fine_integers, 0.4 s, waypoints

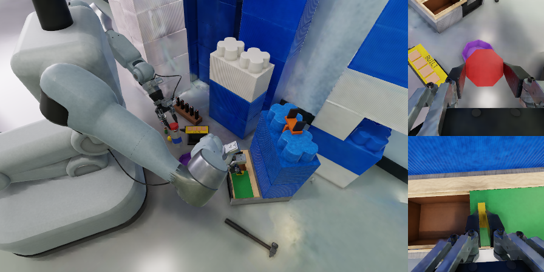R 504 -244 96, 51 -15 -85, -27 -96 1, 10. L 250 63 233, 24 -65 -72, -87 -48 14, 51. Camera 160 -642 1022, 21 58 -79, 94 -35 0
50426,-24423,9563,29114,-4003,8416,1006,24961,6336,23258,22175,-12277,7715,5083

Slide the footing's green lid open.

49885,-25620,9565,29119,-4027,8377,0,24949,6332,23260,22171,-12279,7713,884
